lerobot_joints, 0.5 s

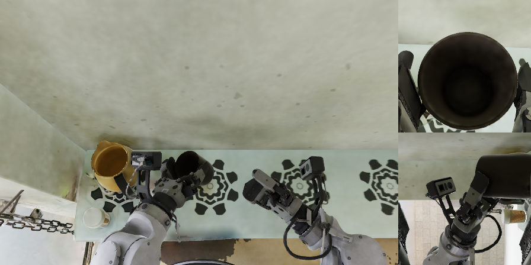R joints -110 -98 103 -115 -1 -5 64, 329 -91 193, 65 76 -1, 0 -1 -100, 103. L joints 109 -88 -69 -119 65 5 -24, 372 44 148, 82 -43 -38, -19 -83 53, 79. Camera 188 16 762, 41 1 -91, 0 -100 -1
{"right_j1.pos": -110.4, "right_j2.pos": -97.6, "right_j3.pos": 102.6, "right_j4.pos": -115.1, "right_j5.pos": -1.5, "right_j6.pos": -5.2, "right_j7.pos": 64.5, "right_grip.pos": 85, "left_j1.pos": 109.2, "left_j2.pos": -87.5, "left_j3.pos": -69.0, "left_j4.pos": -118.8, "left_j5.pos": 64.7, "left_j6.pos": 5.5, "left_j7.pos": -23.6, "left_grip.pos": 66}

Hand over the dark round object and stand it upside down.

{"right_j1.pos": -110.4, "right_j2.pos": -97.6, "right_j3.pos": 102.6, "right_j4.pos": -115.1, "right_j5.pos": -1.5, "right_j6.pos": -5.2, "right_j7.pos": 64.5, "right_grip.pos": 84, "left_j1.pos": 113.9, "left_j2.pos": -95.8, "left_j3.pos": -76.2, "left_j4.pos": -114.5, "left_j5.pos": 31.5, "left_j6.pos": -7.4, "left_j7.pos": -20.9, "left_grip.pos": 48}
